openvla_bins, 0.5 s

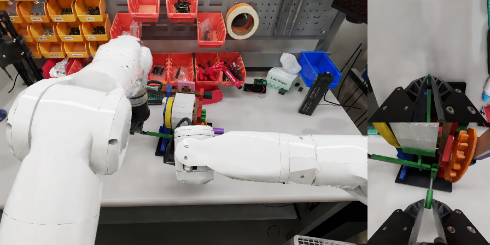R 15 126 698, -2 20 98, 100 -3 3, 15. L -148 29 762, -6 61 79, 14 -78 61, 8. Camera 672, 0 -67 -74

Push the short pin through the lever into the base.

128 128 128 128 128 128 0 134 129 128 128 128 128 0
